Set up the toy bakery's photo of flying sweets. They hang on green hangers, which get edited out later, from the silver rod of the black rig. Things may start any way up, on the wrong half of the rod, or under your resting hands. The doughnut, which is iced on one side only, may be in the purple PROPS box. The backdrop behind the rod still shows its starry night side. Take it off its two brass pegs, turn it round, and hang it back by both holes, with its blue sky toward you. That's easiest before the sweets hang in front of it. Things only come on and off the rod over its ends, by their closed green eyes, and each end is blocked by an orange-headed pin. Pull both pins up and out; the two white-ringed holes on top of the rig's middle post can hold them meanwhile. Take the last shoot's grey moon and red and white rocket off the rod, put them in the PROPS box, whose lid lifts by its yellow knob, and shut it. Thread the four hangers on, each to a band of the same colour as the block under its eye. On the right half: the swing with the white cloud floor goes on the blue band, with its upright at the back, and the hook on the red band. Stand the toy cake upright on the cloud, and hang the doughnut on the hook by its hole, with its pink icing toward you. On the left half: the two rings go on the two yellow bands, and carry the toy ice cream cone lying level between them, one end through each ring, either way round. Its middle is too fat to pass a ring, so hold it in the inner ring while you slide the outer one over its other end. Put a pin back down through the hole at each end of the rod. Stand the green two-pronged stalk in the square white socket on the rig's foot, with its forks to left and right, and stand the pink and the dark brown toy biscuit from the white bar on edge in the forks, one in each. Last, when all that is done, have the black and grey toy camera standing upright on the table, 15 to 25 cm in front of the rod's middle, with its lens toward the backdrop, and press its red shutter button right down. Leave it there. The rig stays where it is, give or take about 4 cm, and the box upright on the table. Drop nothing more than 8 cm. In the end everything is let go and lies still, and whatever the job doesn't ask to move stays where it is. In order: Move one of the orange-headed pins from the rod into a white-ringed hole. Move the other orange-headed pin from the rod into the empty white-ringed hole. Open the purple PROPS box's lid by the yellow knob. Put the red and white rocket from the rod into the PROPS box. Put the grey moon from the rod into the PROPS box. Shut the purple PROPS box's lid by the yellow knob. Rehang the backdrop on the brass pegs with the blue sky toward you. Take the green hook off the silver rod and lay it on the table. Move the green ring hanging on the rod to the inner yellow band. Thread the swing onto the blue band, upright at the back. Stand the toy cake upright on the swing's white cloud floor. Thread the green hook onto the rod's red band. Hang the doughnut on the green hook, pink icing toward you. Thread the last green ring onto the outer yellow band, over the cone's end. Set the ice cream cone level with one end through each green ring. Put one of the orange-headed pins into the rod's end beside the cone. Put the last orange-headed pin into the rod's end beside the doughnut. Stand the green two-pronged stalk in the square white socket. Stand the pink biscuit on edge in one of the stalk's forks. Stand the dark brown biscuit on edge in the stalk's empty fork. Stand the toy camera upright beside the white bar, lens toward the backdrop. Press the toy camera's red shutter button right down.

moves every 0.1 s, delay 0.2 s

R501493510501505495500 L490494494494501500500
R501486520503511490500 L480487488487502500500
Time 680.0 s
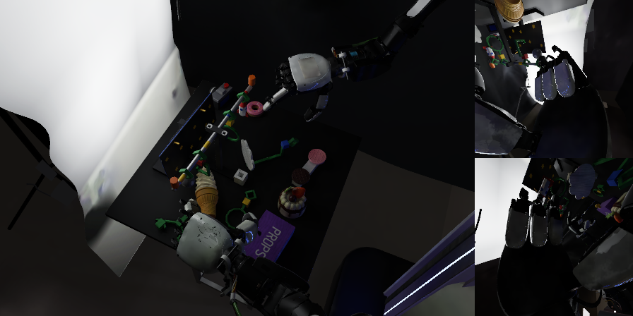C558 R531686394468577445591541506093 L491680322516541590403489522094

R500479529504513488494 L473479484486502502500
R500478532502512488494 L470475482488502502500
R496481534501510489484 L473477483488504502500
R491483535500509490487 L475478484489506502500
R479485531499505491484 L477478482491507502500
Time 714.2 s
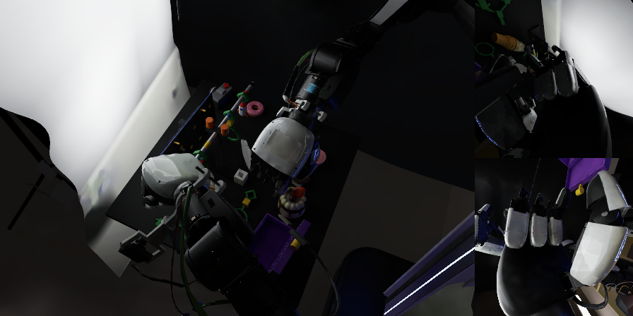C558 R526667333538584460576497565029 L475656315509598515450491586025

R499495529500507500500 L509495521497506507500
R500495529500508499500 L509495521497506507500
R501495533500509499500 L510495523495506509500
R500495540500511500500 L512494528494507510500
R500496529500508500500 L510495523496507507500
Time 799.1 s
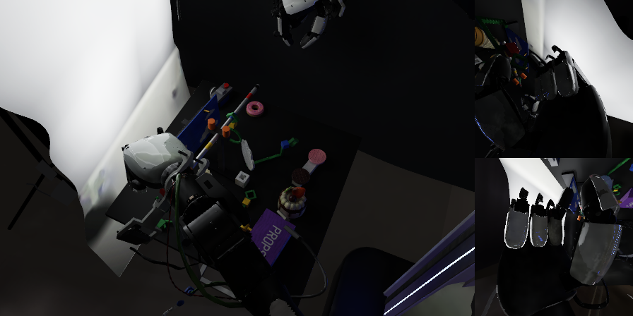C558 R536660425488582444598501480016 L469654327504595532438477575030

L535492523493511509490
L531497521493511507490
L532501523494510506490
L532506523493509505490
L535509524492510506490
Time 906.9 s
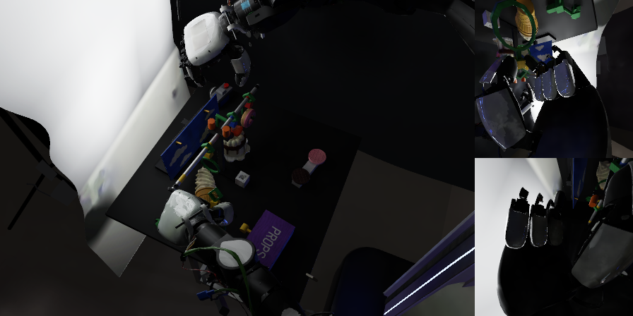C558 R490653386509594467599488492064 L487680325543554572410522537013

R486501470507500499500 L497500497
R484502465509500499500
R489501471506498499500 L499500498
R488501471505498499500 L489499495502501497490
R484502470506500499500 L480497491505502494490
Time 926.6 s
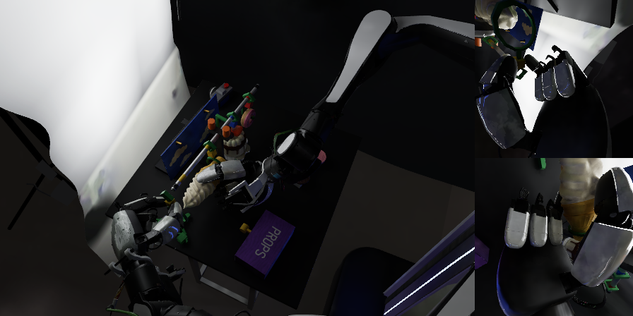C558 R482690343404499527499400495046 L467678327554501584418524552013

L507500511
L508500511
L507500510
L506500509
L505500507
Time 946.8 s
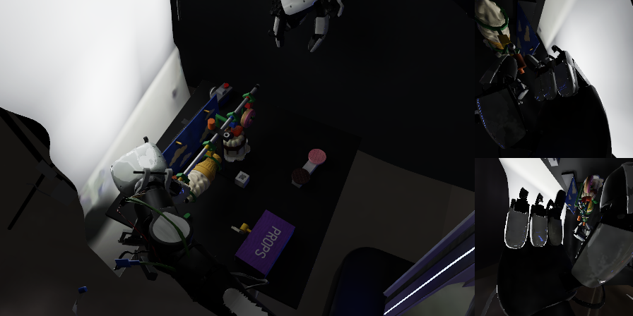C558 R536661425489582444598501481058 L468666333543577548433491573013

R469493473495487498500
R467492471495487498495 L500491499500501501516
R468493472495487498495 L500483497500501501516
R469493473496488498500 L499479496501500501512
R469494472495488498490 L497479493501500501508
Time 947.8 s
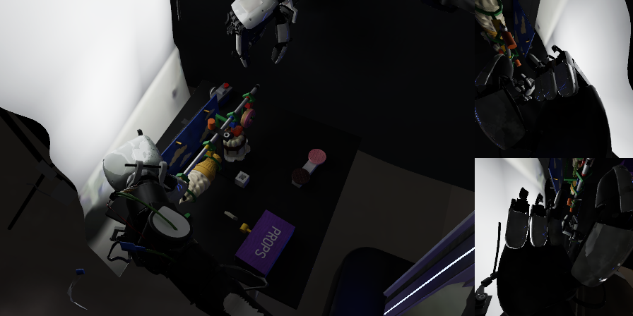C558 R513656407512574434599497514049 L468657331543577547433492573023

R472498469495489500490 L499502460497496500500
R472499468496489500491 L501503460497497500500
R474500468496489500494 L502504462498497500500
R474500466495489501500 L502505462498496500500
R475501466495490502500 L502506461497496500500
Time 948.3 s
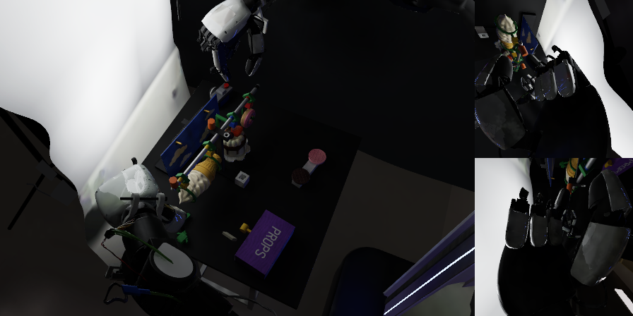C558 R499655393524569432594500534034 L468657314540579546430495571024

R477501468495491501500 L502505464498497500500
R485500477497493500500 L501503476
R488502480498494501500 L502503480499498499500
R490504482498495501500 L502503482
R492506483497496501500 L502502483499498500500
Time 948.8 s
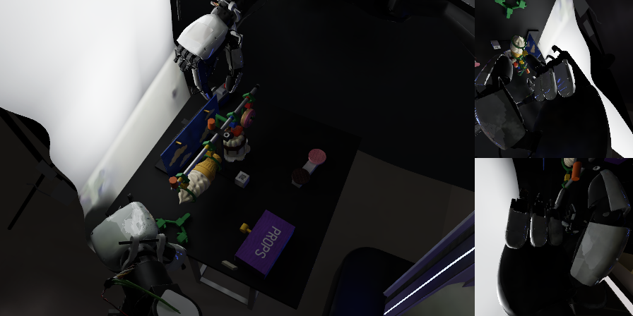C558 R490655381532566432588505547033 L468660300538581544427497568024

R493505484498495501500 L501502484
R495504487498496500500 L501502487
R495502489499497500500 L502502490499499500500
R496502490499497500500 L501502491
R496502490499497501500 L501501491
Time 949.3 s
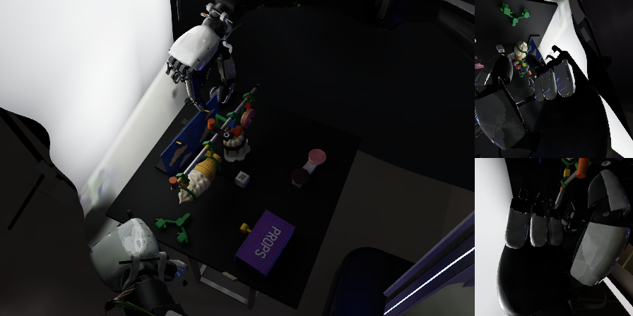C558 R486657375535564432585509552033 L469661293537582544425499566024

R496503490 L501501492
R497502491499498500500 L501501492
R498501494 L501500495
R499500497 L500500497
R500500498
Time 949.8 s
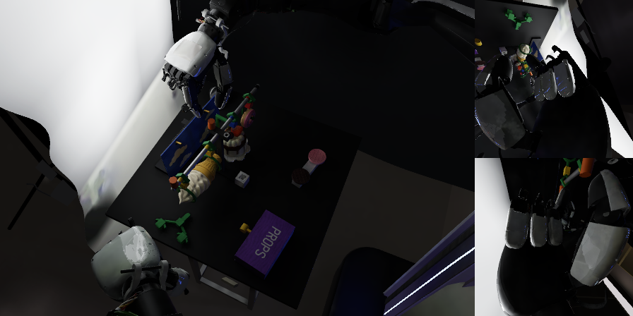C558 R485658372537564432583510554033 L469661291537582543425499566024

R500500498
R500500498
R500500498
hold
hold
hold
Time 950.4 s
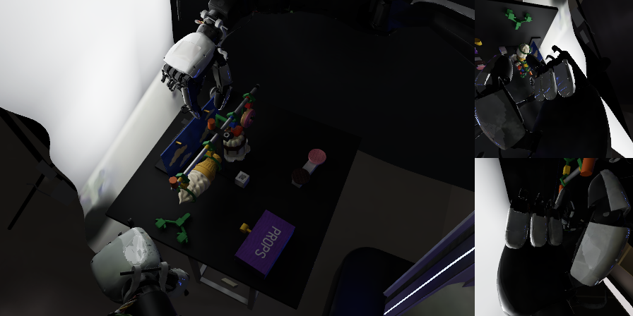C558 R485658371537563432583510555033 L469661290537582543425499566024

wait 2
R501508498
R502513496
R503516496
R502509499
R501506500
R501506499
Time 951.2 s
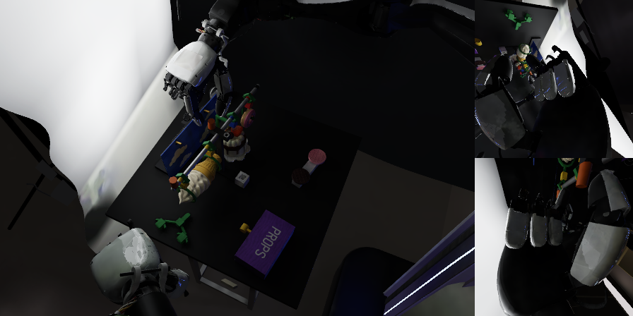C558 R485662370538563433582510556033 L469661290537582543425499566024

R501508499
R501508499
R501507499
R501507498
R501505499
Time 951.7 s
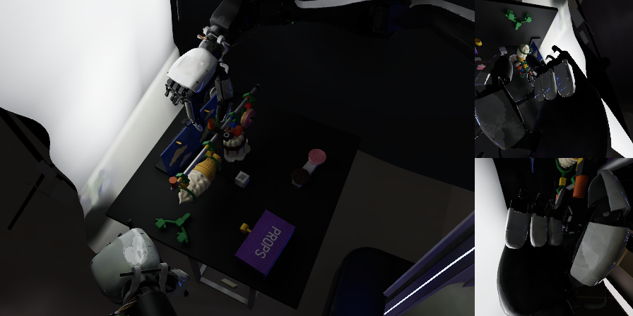C558 R486665369538563432583510556033 L469661290537582543425499566024

R501502501499501500468
R500500502499501500468
R500500502500500500482
R500500502500500500490
R500500502500501500490
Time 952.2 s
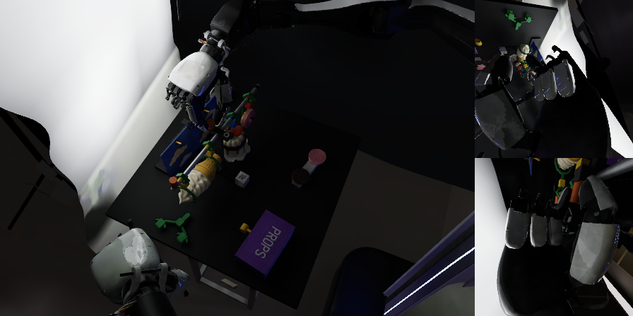C558 R486667368538562432583511555014 L469661290537582543425499566024

R500500502500501500490
hold
hold
hold
hold
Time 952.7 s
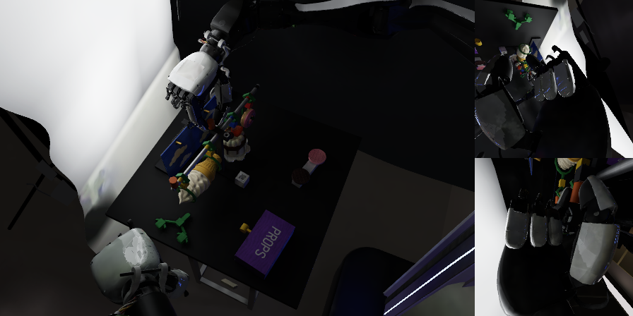C558 R486667368538562431583511555014 L469661290537582543425499566024

R500488500
R500475500501499500490
R506472511501503502490
R511473521500507503490
R518485532500509502490
R521492534501509502490
R522494535501509501490
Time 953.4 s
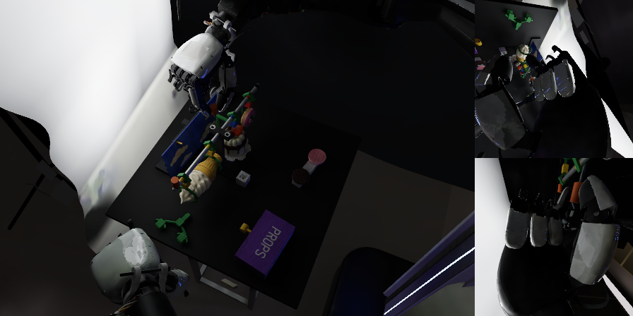C558 R488657372533563430585512551014 L469661290537582543425499566024

R516496523501506501490
R516495521500506501490
R520496522500507501490
R525496528500508502490
R518498521500506502490
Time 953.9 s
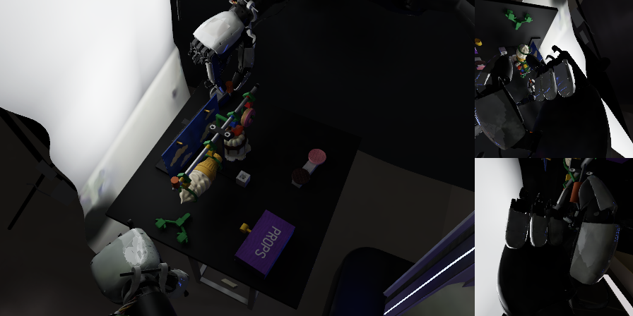C558 R497656385523564427591511539014 L469661290537582543425499566024

R518501517500507501490
R520503513501507500490
R521504512501506500490
R518504512501506500490
R514503510500505500490
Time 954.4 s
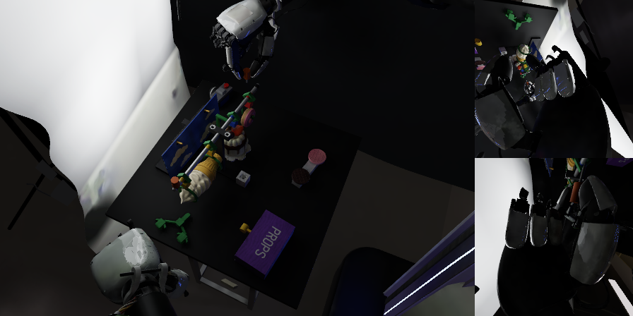C558 R506656395514565425595513529014 L469661290537582543425499566024

R510502506500503500490
R506505502
R503507499500501500490
R502508498
R501507498500501500490
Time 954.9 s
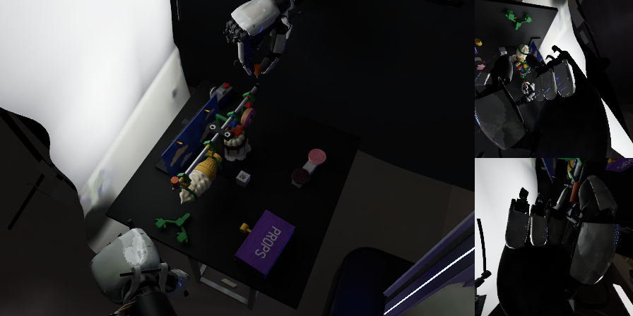C558 R511658399509566425597513522014 L469661290537582543425499566025

R501507499
R501507499499501500490
R501504498
R500502498
R500500498
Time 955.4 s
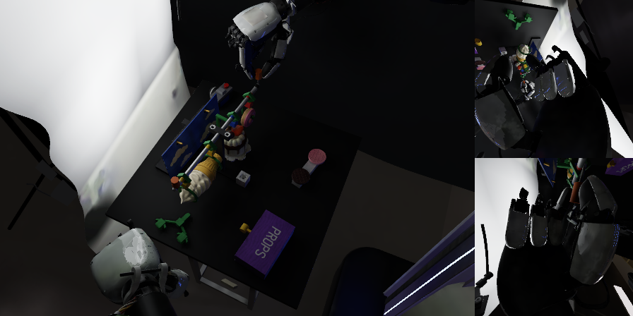C558 R512661399507565425597513521014 L469661290537582543425499566025

R500500498
R499500498
R499500498
R499500498
hold
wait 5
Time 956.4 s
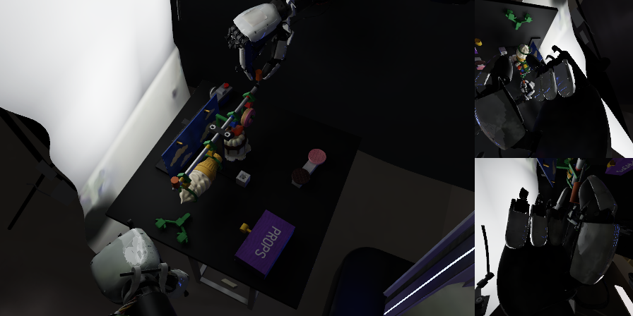C558 R512661399507565424597513520013 L469661290537582543425499566025

R498503500
R496505500
R497505500
R498506501
R499507501
R500508501
R500508501
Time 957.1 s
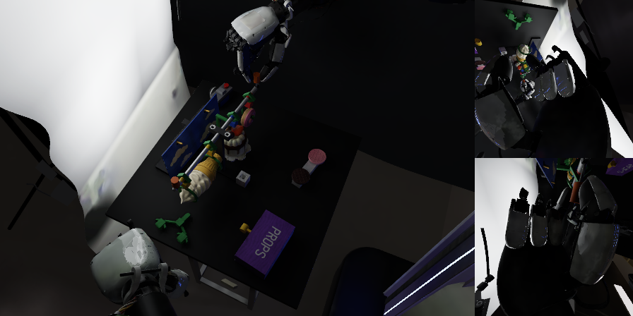C558 R511663398507564424597514521013 L469661290537582543425499566025

R501507501
R501507501503499500490
R501507502504499500490
R501507503503500499490
R501507503503500499490
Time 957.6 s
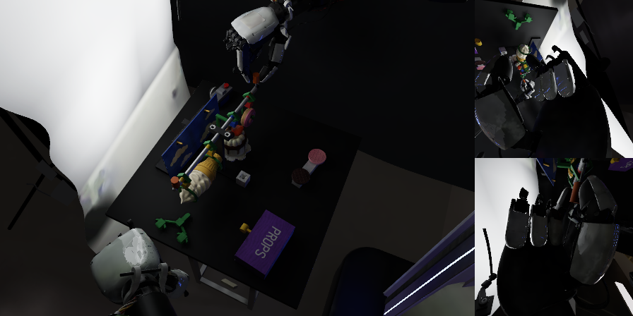C558 R511663398506562422597515520013 L469661290537582543425499566025

R501507503504499499490
R501507503503499499490
R500506502503500500490
R500505500
R500505502
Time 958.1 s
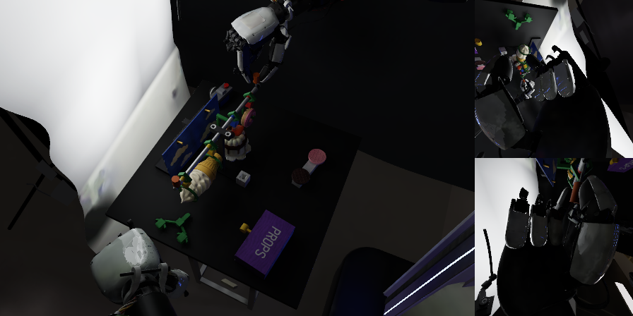C558 R511663398506562422597515520013 L469661290537582543425499566025

R501506503503500499490
R501506503503500499490
R500506503503499500490
R500505502503499500490
R500505501
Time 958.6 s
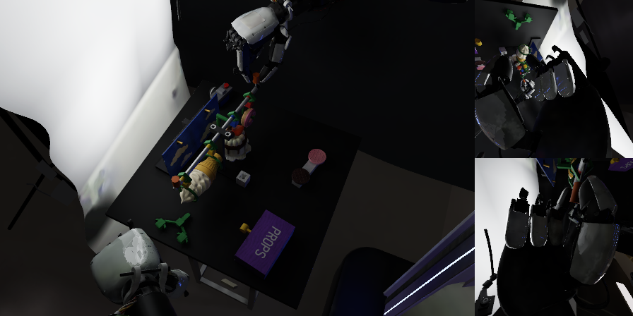C558 R511663398506562422597515519013 L469661290537582543425499566025

R500505501
R500505501
R500505501
R501500501
R502495501
R501491501
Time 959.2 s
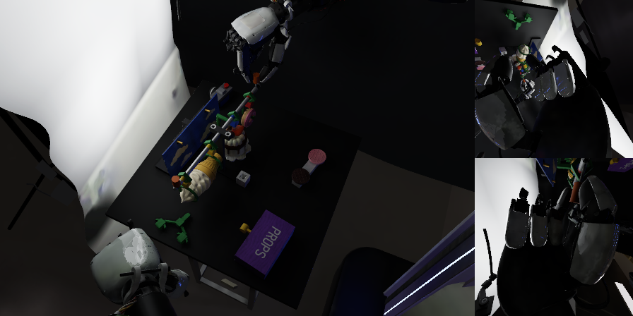C558 R511663398507563422597514520013 L469661290537582543425499566025

R501487501
R501490501
R500491500
R500491499497501501490
R500492499497501501490
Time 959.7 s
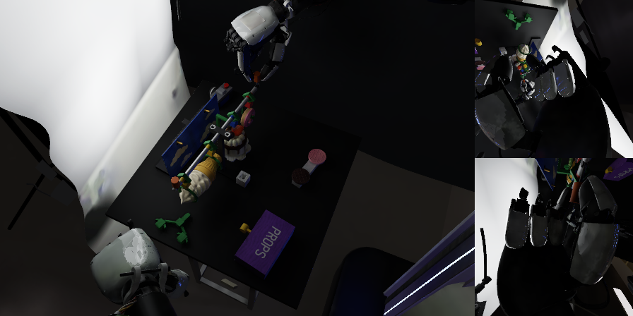C558 R511663399508567427597512522013 L469661290537582543425499566025

R500492499497500501490
R500492499496501501490
R500494499497501501490
R500496499
R500498499
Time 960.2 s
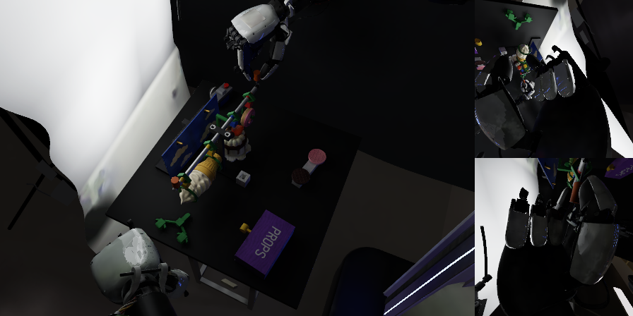C558 R511662399508567426597512521013 L469661290537582543425499566025

hold
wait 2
R500503499
R500506499500500501490
R500508499
R501509500
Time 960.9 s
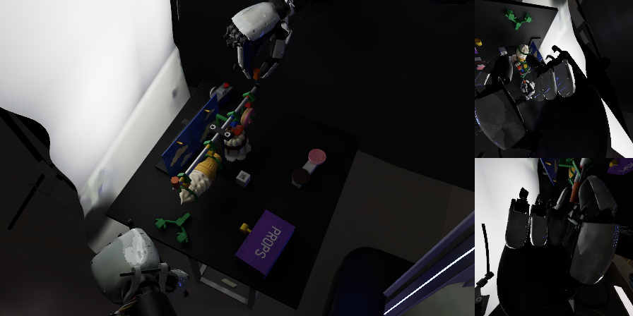C558 R511661399506566425597514521013 L469661290537582543425499566025

R500508500
R499508499
R499505499
R499503498
R499501498
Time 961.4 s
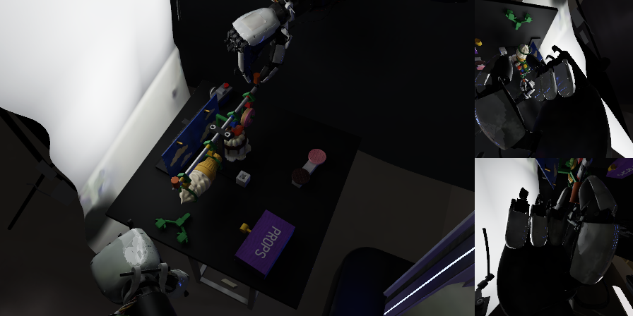C558 R511664399506566425597515520013 L469661290537582543425499566025

R499501498
R499501498
R499501498
R499500498
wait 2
R499503499
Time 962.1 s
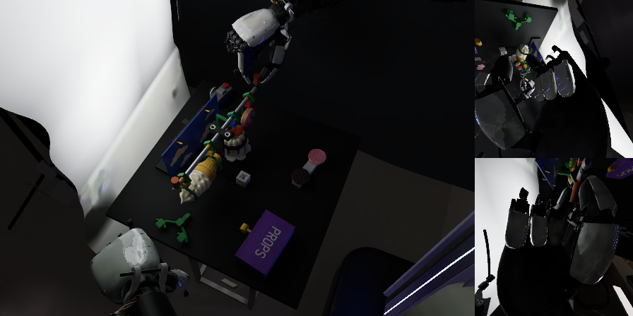C558 R511665399506566425597514520013 L469661290537582543425499566025

R500505499
R500506499 L497506511500500498500
R499506500 L494512521500501497500
R499504499500500500520 L493519528499501496500
R499502499500500501520 L494521531500502496500
R498492508500500501515 L495525531500502496506
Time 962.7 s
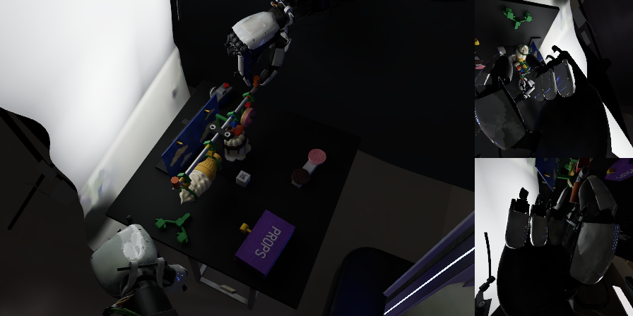C558 R511667399506565425597514520013 L468663293539581544425500566025

R500482519500500500510 L496527531501501495506
R499485519501501501507 L499519521500501496505
R501487522502504500505 L500520521501501497506
R506488525503505498500 L498524525502500498506
R506489521503504500500 L499522520501499497505
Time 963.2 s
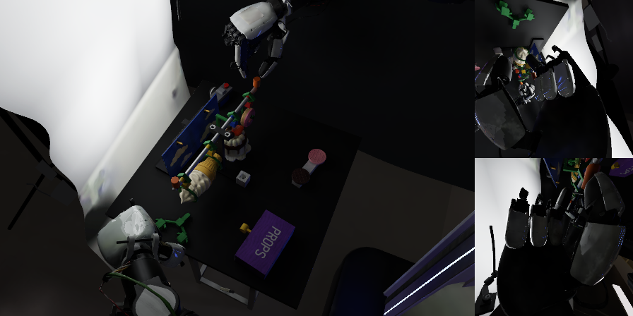C558 R510662402505565424597516520024 L466673305545578544427504568026

R514493521504507499500 L502523523501501497506
R524497521506510496500 L501526525502501498506
R523498520507509498500 L501524522501500497505
R523499519507508499500 L504526524502500496505
R525500520506510497500 L503528526503500498500
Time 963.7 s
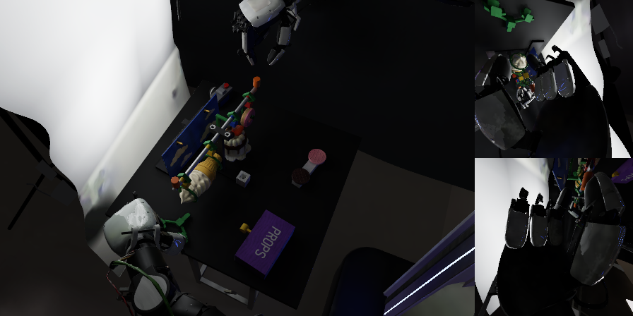C558 R514660410502569428599509511024 L465683314545576547427502568028

R524501519506509498500 L504528523502499498500
R523501518506508499500 L507528525502500497500
R523502516504508498500 L507526525503500497500
R521502515505507498500 L507524523503500498500
R518502513504506498500 L507520519
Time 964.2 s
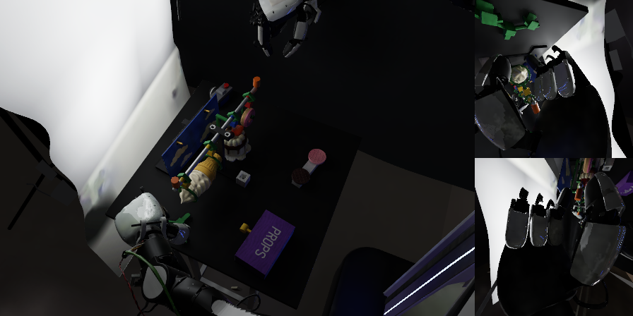C558 R525660417495576435600504497024 L465695325547572551425501567029

R516502511503506498500 L506512512
R515502510503506498500 L503505506
R514503509503505499500 L501502502
R512502508503504499500
R511502507502504499500
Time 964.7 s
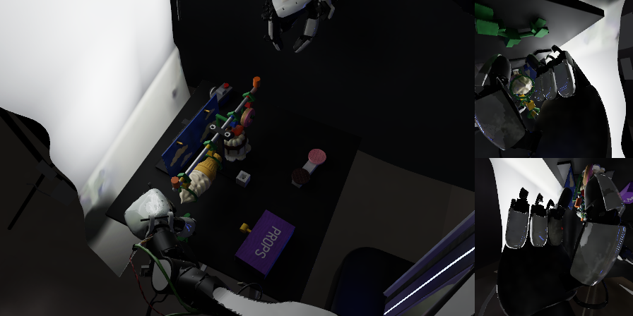C558 R531660422491580441599502488024 L467701331548570552426501567029

R510502507502503499500
R510502506501504499500
R510502507501504499500
R508502505
R506501504
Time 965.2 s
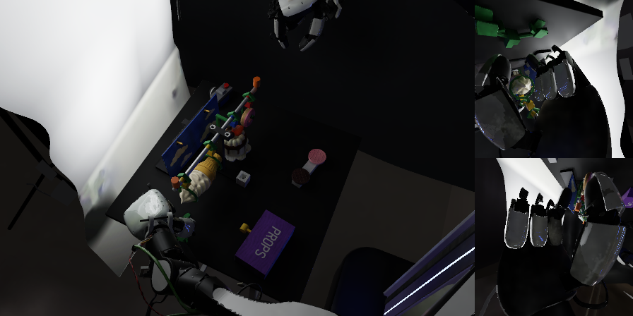C558 R535661424489582444598501482024 L467702331548570552425501567029

R504501502
R503501502
R503501502
R503501503
R502501502
hold
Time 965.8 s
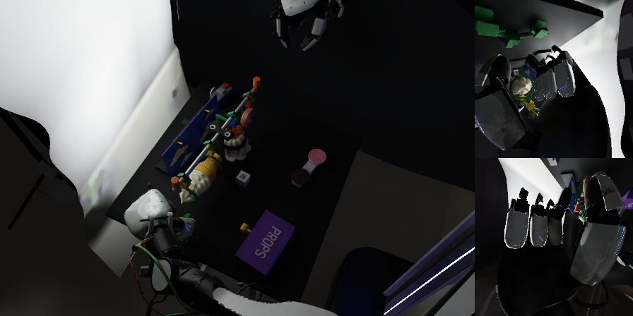C558 R536661425489582444598501481024 L467702331548570552425501567029

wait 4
L500506501
L500511502500500501500
L501511502
L502509502
L501508502
